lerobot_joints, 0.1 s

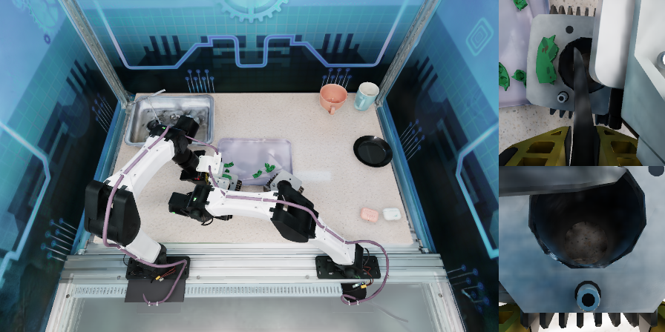R joints 75 134 114 -69 30 89, 200 114 67, 48 -12 -87, -24 -97 0, 65. L joints -19 91 73 -67 22 79, 263 152 141, -3 -37 -93, -99 15 -3, 17. Camera -169 2 960, 50 1 -86, 0 -100 -1
{"right_j1.pos": 75.0, "right_j2.pos": 134.1, "right_j3.pos": 113.6, "right_j4.pos": -69.2, "right_j5.pos": 30.4, "right_j6.pos": 89.2, "right_grip.pos": 70, "left_j1.pos": -18.7, "left_j2.pos": 90.8, "left_j3.pos": 73.1, "left_j4.pos": -66.5, "left_j5.pos": 21.6, "left_j6.pos": 78.9, "left_grip.pos": 18}

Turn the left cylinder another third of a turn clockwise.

{"right_j1.pos": 74.5, "right_j2.pos": 134.3, "right_j3.pos": 114.0, "right_j4.pos": -69.6, "right_j5.pos": 30.0, "right_j6.pos": 89.3, "right_grip.pos": 50, "left_j1.pos": -18.4, "left_j2.pos": 92.9, "left_j3.pos": 75.1, "left_j4.pos": -66.7, "left_j5.pos": 19.6, "left_j6.pos": 79.2, "left_grip.pos": 0}
